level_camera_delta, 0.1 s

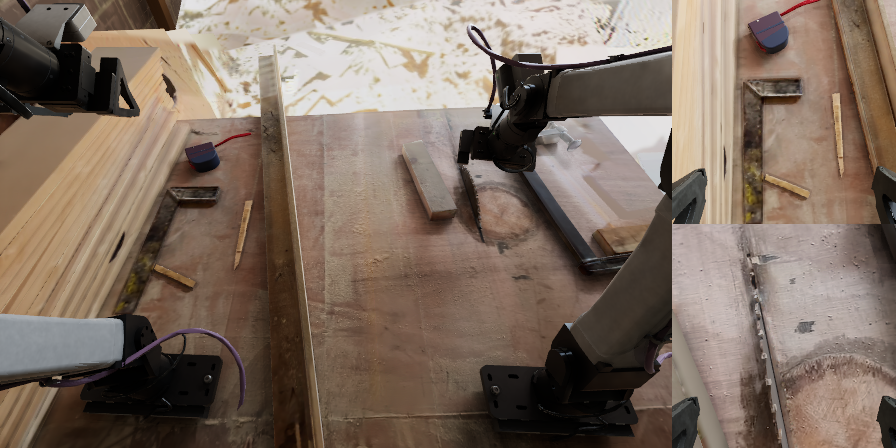R 307 475 503, 8 90 43, 98 0 -20, 88. L -330 245 378, 1 85 52, 100 1 -4, 89. Camera 562, -2 81 59, 100 2 0

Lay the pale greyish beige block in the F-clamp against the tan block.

R431502534505475499501 L500500500500500500499
